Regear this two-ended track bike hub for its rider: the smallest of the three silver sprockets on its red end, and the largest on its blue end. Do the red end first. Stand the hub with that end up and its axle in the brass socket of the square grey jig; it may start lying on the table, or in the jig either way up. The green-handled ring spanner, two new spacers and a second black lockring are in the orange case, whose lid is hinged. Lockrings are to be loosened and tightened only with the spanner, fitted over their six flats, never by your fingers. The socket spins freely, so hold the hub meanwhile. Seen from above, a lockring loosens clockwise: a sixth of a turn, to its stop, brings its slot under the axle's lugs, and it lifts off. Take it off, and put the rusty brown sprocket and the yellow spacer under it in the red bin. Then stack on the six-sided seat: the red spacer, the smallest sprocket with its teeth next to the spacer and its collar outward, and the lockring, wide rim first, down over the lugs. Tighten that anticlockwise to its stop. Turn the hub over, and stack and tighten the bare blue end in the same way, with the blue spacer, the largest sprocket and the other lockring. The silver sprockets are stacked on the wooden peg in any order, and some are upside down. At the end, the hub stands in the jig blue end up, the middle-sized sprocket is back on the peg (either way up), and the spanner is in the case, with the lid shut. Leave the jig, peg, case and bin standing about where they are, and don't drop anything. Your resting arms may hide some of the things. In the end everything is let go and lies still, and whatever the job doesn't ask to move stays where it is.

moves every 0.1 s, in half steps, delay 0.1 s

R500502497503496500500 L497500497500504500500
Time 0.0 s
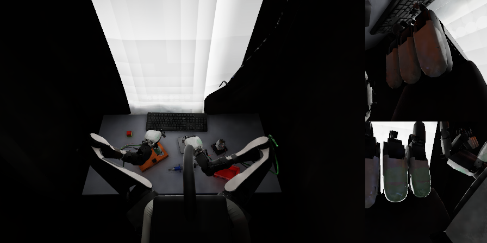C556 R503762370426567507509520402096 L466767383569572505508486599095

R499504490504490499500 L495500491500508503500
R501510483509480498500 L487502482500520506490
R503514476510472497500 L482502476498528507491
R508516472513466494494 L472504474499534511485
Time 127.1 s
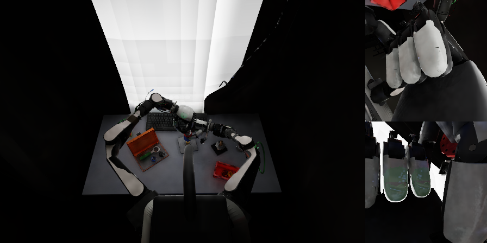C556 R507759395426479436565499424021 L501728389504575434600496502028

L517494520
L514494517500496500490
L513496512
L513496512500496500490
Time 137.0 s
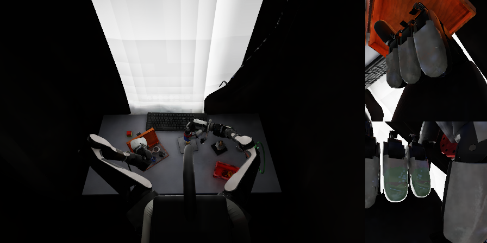C556 R507759395426479436565499424021 L439776373538590521451501587035

L497514500500488503500
L496516498498488504500
L496514498500492503500
L500516500
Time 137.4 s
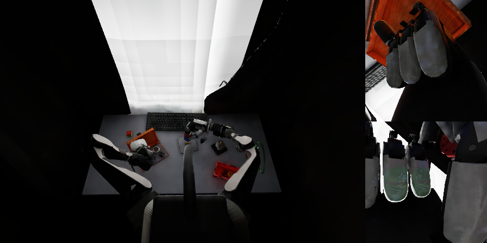C556 R507759395426479436565499424021 L438778372534591523444500583035

L500516500500498500500
L501516502
L501508502
L501504502
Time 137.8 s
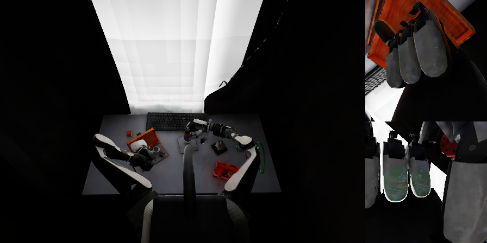C556 R507759395426479436565499424021 L438780372533591523443500582035

hold
hold
L501504502
L500506500
L499512498500498500500
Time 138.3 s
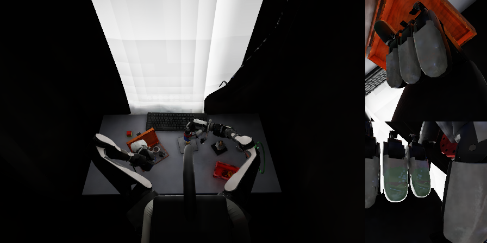C556 R507759395426479436565499424021 L438781372533591523443500582035

L497516500
L500514500
L500514500
L501514502
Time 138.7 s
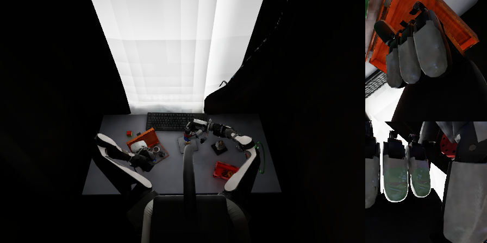C556 R507759395426479436565499424021 L437783372533591523442500581035

L500516500
L502512499
L502510499
L501510502
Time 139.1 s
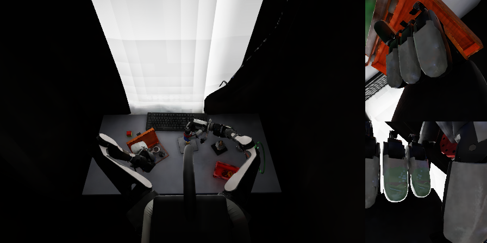C556 R507759395426479436565499424021 L437785372533591523442500581035

L501508502503500500475
L501504502501500502475
L501502502500500500483
L501500502500500500495
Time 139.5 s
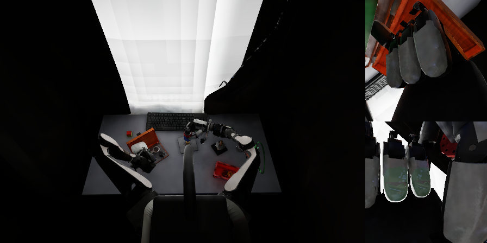C556 R507759395426479436565499424021 L437786372533591524442499581018

L501500502500500500495
L501500502500500500495
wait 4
L500496500
L500492500
L500478500
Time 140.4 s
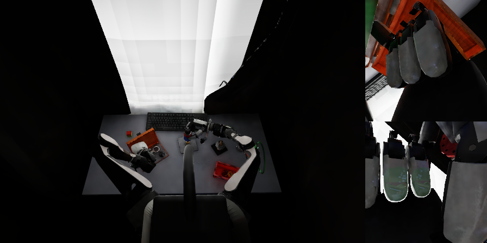C556 R507759395426479436565499424021 L437786372532591524442499581018

L500464500
L503452510502504499490
L509446516503510497490
L520450530503520495490
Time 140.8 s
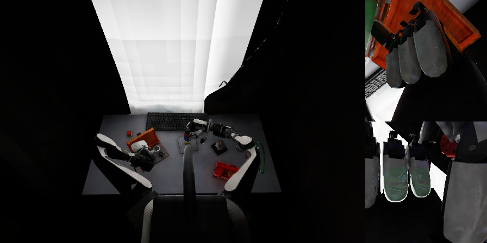C556 R507759395426479436565499424021 L439781372534592522444501583017

L528454539505530493490
L535458544506534492490
L535460544505536493490
L535460544503536495490
